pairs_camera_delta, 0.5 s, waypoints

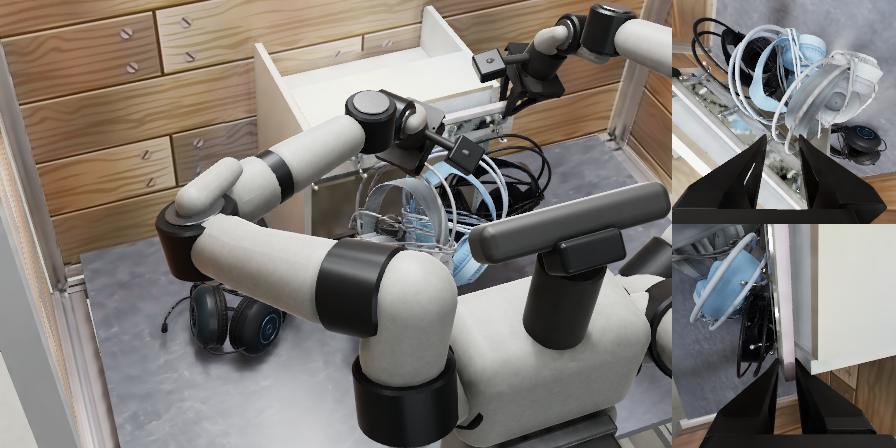R 277 -190 1408, -33 56 76, -28 -83 48, 19. L 122 -96 1320, 20 37 91, -49 84 -24, 39. Camera 1235, 0 -71 -71

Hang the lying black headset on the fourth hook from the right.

R: position x=+0 y=-1 z=+0 rotation rx=+0.9 ry=-0.4 rz=+0.0 grip=-10 | L: position x=-50 y=+7 z=-35 rotation rx=-0.7 ry=-1.7 rz=+9.0 grip=+1
